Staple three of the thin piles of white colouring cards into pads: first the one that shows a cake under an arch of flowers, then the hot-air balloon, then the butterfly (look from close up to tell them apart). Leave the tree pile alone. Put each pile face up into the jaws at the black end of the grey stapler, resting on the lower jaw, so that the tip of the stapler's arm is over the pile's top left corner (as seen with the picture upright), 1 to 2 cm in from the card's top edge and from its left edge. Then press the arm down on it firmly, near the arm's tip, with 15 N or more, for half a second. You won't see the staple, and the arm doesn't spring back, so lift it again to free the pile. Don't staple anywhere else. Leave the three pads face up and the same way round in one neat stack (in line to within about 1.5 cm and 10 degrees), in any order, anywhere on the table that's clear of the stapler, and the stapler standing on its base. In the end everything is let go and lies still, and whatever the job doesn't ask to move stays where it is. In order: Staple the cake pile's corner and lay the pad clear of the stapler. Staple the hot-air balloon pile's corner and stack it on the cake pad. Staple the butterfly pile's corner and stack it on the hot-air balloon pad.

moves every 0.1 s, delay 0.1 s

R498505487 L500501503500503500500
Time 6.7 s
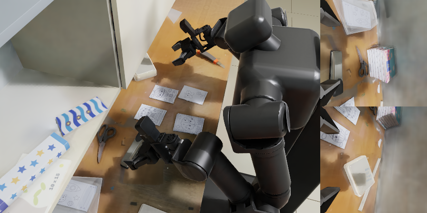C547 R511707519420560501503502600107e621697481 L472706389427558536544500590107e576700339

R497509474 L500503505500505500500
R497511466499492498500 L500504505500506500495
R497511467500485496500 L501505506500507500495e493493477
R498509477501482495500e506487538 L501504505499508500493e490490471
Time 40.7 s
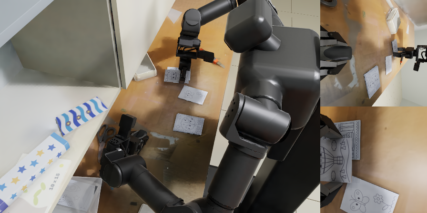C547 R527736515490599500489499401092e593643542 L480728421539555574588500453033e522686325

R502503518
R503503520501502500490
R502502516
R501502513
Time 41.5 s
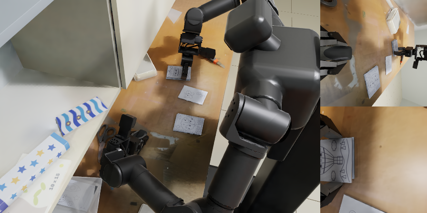C547 R530738525490600501488499401092e596640542 L480728421539555574588500453033e522686325

R498504503
R498505501
R497505500
R497503500
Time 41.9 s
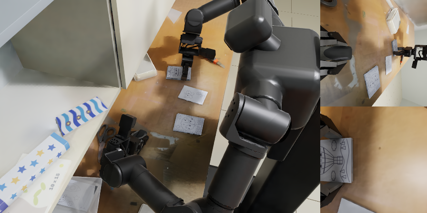C547 R530740526490600501488500401092e596641542 L480728421539555574588500453033e522686325

R497500500
R497499501
R497499501
R497499501
R497499501
R498499501
R498499501
hold
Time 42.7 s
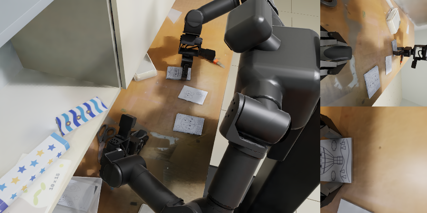C547 R530741526490599501488500401092e596641542 L480728421539555574588500453033e522686325

hold
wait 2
R500500500500501500514
R500500500500501500514
R500498500500500500511
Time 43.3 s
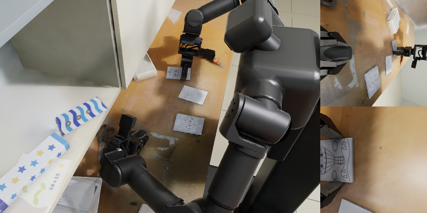C547 R530740526490599501487500401097e596641542 L480728421539555574588500453033e522686325

R500495500
R504490491500502500500
R507486482500503500500
R511489473500504500500
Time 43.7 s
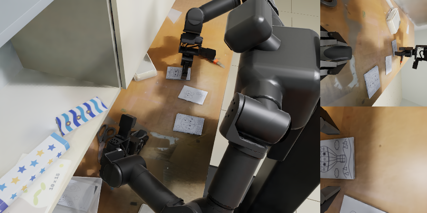C547 R530738524490599502485500401105e597640542 L480728421539555574588500453033e522686325

R514493468500506500500
R516496466499505499500
R517497466499505499500
R517498466500506499500
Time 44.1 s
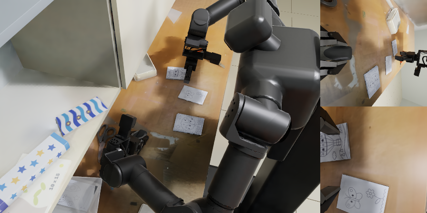C547 R534734512489599503477500403105e600638542 L480728421539555574588500453033e522686325

R517499466499506499500
R517500466499506499500
R517501467499506499500
R516502468499504498500
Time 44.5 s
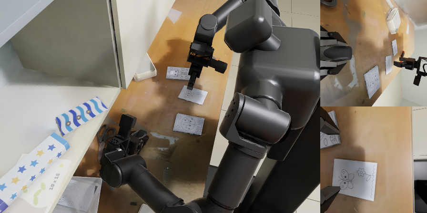C547 R539733499489599504467501405105e601638542 L480728421539555574588500453033e522686325

R512502478499503498500
R510504482
R509506485500502499500
R509506485
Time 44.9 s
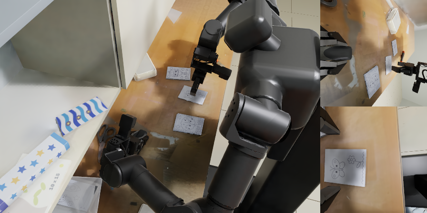C547 R542734491490599505463500407105e601641542 L480728421539555574588500453033e522686325

R508505487
R506504490499501499500
R505503491
R505503493
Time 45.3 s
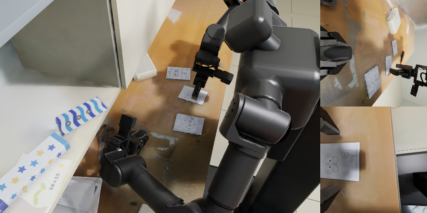C547 R543736487490599504462500408105e600644541 L480728421539555574588500453033e522686325

R505503493500501499500
R505503494
R505502493
R505502494
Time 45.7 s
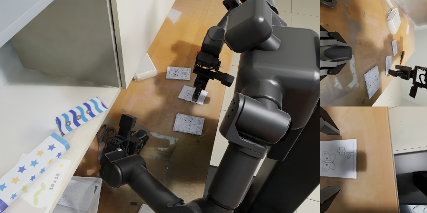C547 R544737485490599505461500408105e599645541 L480728421539555574588500453033e522686325

R504501496
R504501498
R503501499
R503500499
R503500499
R502500499
R502501499
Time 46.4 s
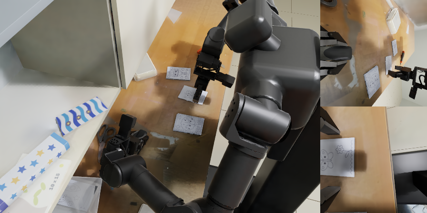C547 R545737484490599504461500408105e599646541 L480728421539555574588500453033e522686325

hold
hold
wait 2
R500504502
R499508504500501501500
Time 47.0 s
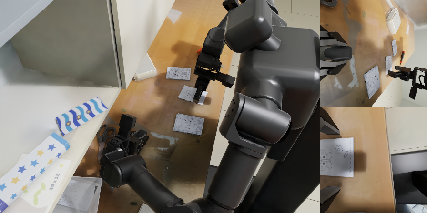C547 R545737484491599504461500408105e599646541 L480728421539555574588500453033e522686325

R499511506
R500511506
R500508504500500499495
R500505502500500500495
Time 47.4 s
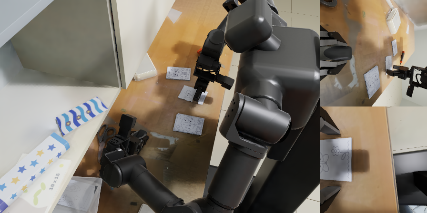C547 R545741485490599504460500408104e599647541 L480728421539555574588500453033e522686325

R500503501500500500492
R501502501500500500494
R500501501500500500493
R500500501500500500495
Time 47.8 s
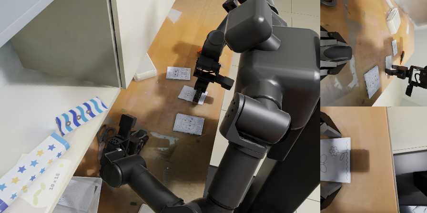C547 R545742485490599504460500408096e599647541 L480728421539555574588500453033e522686325

R500500501500500500492
R500500501500500500494
R499499501500501500488
R499499501500501500489
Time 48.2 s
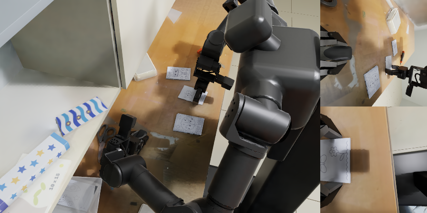C547 R545742486490599504460500408092e599647541 L480728421539555574588500453033e522686325

R500487500500500500490
R500475500
R497481500
R496493501
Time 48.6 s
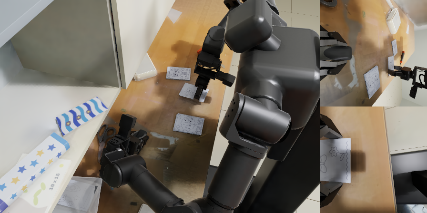C547 R545737485491599504460500409092e600644541 L480728421539555574588500453033e522686325

R499499501
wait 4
R490497489
R481496478
R476493471495495499490
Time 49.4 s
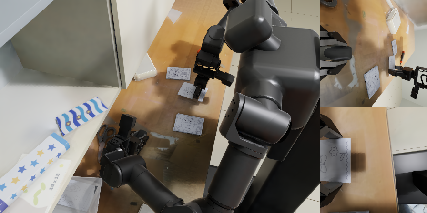C547 R543735483491599505460501408092e598646541 L480728421539555574588500453033e522686325

R477491472492490497490
R480492484495492498490
R479491483494490498490
R478490477491486498490
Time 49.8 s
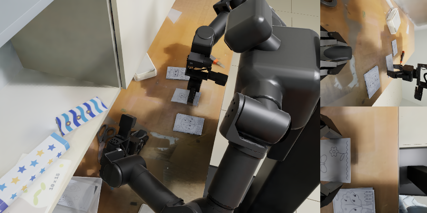C547 R535732473495600494471493404092e588653539 L480728421539555574588500453033e522686325

R481493485494491500490
R481496486497492500490
R478497478496487500490
R480498480496489501490
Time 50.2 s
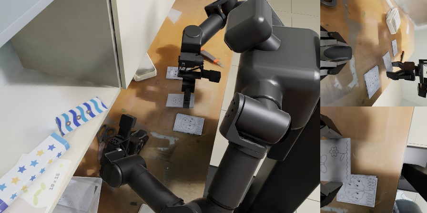C547 R528729465498599485488485402092e578658536 L480728421539555574588500453033e522686325

R479503482499490502490
R476507480501488503490
R476507480501488503490e470517478
R476510482505489504490e470517476
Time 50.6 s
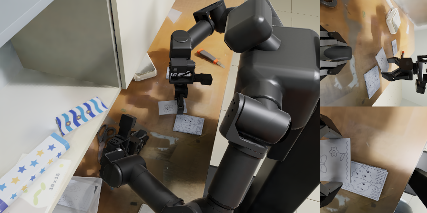C547 R519730457497599484506484401092e565663530 L480728421539555574588500453033e522686325

R473514481507489505490
R479512483506490504490
R479510484506493503490
R479510482506494503490
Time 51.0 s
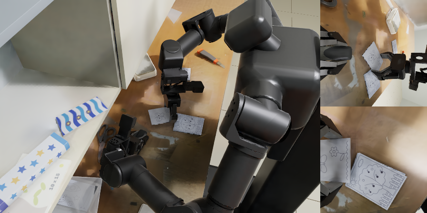C547 R509735450493599492521493402091e553668520 L480728421539555574588500453033e522686325

R481509482505495503490
R487506489503496502490
R491504490
R493504489
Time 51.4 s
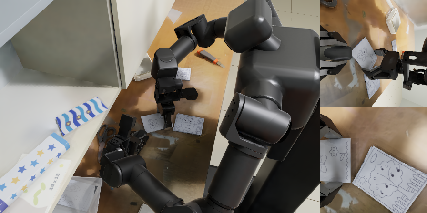C547 R502738444490599497527500404091e545669513 L480728421539555574588500453033e522686325

R495504489
R496503491
R496502493
R497502494
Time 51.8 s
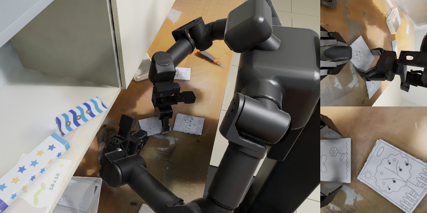C547 R500739440490599496528500404091e543670509 L480728421539555574588500453033e522686325

R497502495
R498502495
R498502496
R498502496
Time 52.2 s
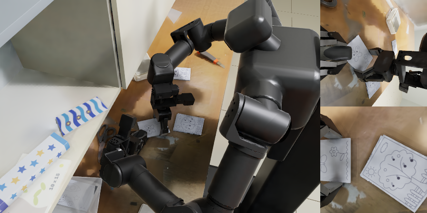C547 R499739438490599497528500404091e541670507 L480728421539555574588500453033e522686325

R498502497
R499501498
hold
hold
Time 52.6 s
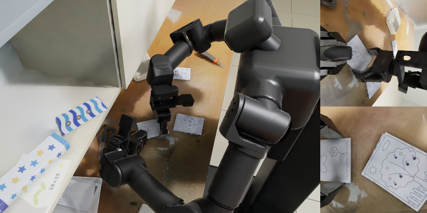C547 R498739437490599497528500404091e541671506 L480728421539555574588500453033e522686325

hold
R501502501 L500504501497500502490
R502504501 L500508501494500503490
R502503501 L501509502493501504490
R502502500 L501510502493501504490
L501510499495500501490
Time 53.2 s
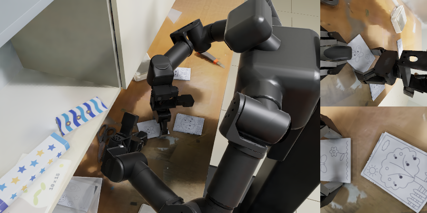C547 R498740438489599497528500404091e541671506 L480731421537562569588500453033e522686325

L502509497
L503511496498499499490
L503511496497499499490
L503513495497499498490
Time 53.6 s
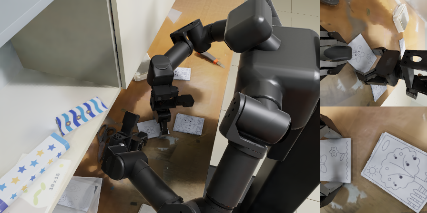C547 R498740438489599497528500404091e541671506 L480731421536563568588501453033e521686325

L504515495497499498490
L504516494496499498490
L504517493496499498490
L505518493495499497490
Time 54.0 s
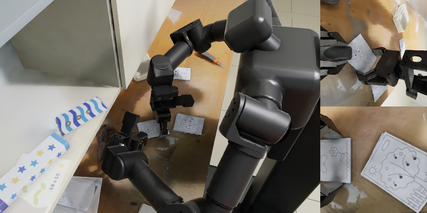C547 R498740438489599497527500404091e541671506 L480731421536563569588501453033e521686325

L505519492495499497490
L505519492495499498490
L505519492495499498490
L505519492495499498490
L505519492495499498490
L505519492495499498490
L505519492495499498490
L505519492495499498490
L505519492495499498490
L505519492495499498490
L505519492495499498490
L502508497498500499490
L500498501500500501490
L500497500502500500490
L500495500504500498490
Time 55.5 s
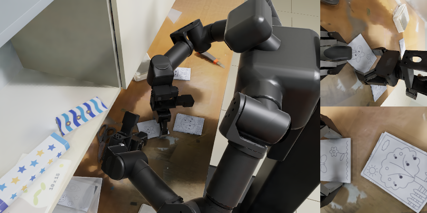C547 R498740438489599497527500404091e541671506 L480731421536563569588501453033e521686325

L499493499505500497490
L499492499506500497490
R506498512 L499494499505500497490
R511496524 L499496499503500498490
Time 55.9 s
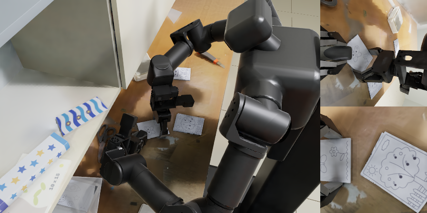C547 R499740438490599497528500404092e542671507 L480729421539556573588501453033e522686325

R511494532500503500490 L499498500
R510492533500505501490
R509492533500505501490
R509492534500505501490
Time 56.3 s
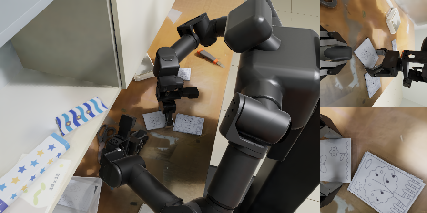C547 R505739451490599497524500403092e550669517 L480728421539555574588500453033e522686325

R509491534500506501490
R509492533500506501490
R508492533500505501490
R508493535500505501490
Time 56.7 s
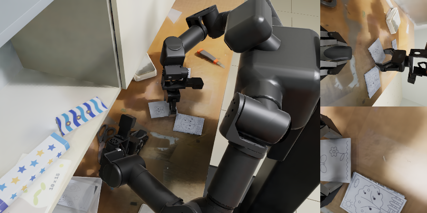C547 R510736464490599498517500401092e560665527 L480728421540555574588500453033e522686325

R507493535500505501490
R507494535500505501490
R508494535501505501490
R508495535501505501490
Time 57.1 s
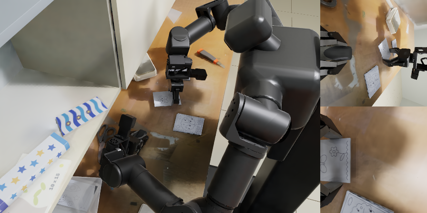C547 R514735478490599498510499401092e570659534 L480728421540555574588500453033e522686325

R508496535500505501490
R508497536501506501490e526489510
R508497536501506501490e525489508
R509499534500505501490
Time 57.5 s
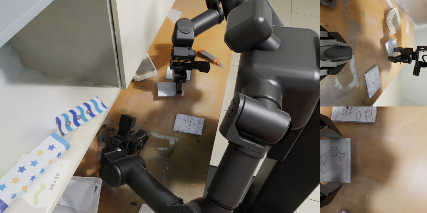C547 R519734492490599499503499400092e580653538 L480728421540555574588500453033e522686325

R508499536501505501490
R508499536501505501490
R508500537501506501490
R509501538501506500490
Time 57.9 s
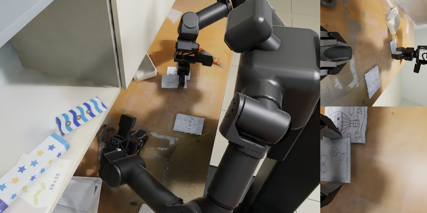C547 R524734505489599499496499400092e589647541 L480728421540555574588500453033e522686325

R508501536501505500490
R503500523501503501490
R502501519
R502503519500502501490
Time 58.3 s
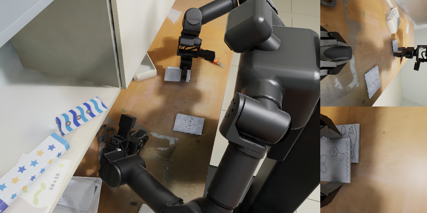C547 R528736516490599500491499400092e594643542 L480728421540555574588500453033e522686325

R503503521501503501490
R502502517
R502501514
R501501511
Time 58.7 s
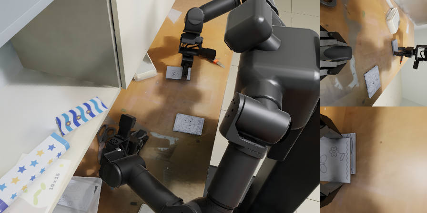C547 R530737523489599500489499401092e597641542 L480728421540555574588500453033e522686325

R500500509
R500500508
R499502506
R498503503
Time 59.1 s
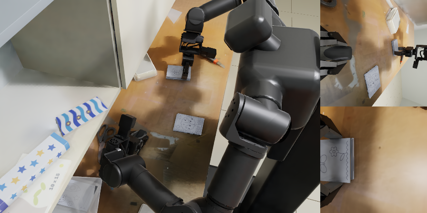C547 R531738525489599500489499401092e597640542 L480728421540555574588500453033e522686325

R498504501
R497504501
R498503501
R497500501
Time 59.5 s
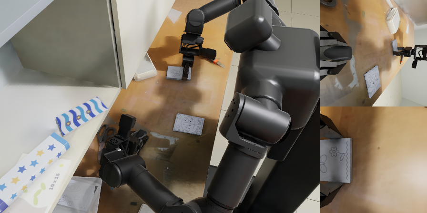C547 R531740525489599501489499401092e597641542 L480728421540555574588500453033e522686325

R497499502
R497499502
R497499502
R497499502
R497499501
R497499501
R498499501
R498499501501501500514 L500500500500500500533
R498499501501501500514 L500499500500500500533
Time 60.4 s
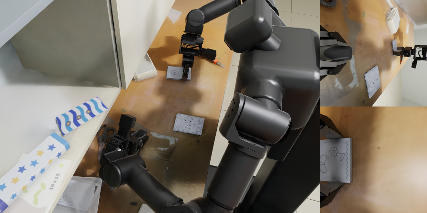C547 R531740526489599501489500401092e597641542 L480728421540554574588500453035e522686325

R498496500500500501511 L499497498500500500526
R499494500 L499494496500500500509
R503482501 L495485490
R506470500 L493477486
